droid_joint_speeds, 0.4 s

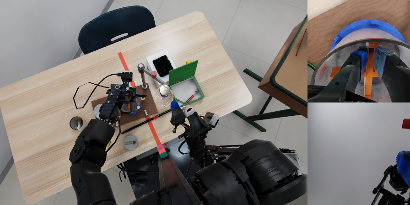R joints -26 40 -53 114 65 37 71, 187 -106 312, 91 5 40, 40 10 -91, 92. L joints -51 -9 70 53 -55 12 62, 351 31 75, 17 -11 -98, -49 -87 1, 8. Camera 144 1 770, 18 -8 -98, -41 -91 0

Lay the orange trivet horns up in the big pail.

[0.00, 0.00, 0.00, 0.00, 0.00, 0.00, 0.00, 0.00, 0.03, 0.05, 0.01, -0.13, 0.01, -0.05, -0.09, 1.00]
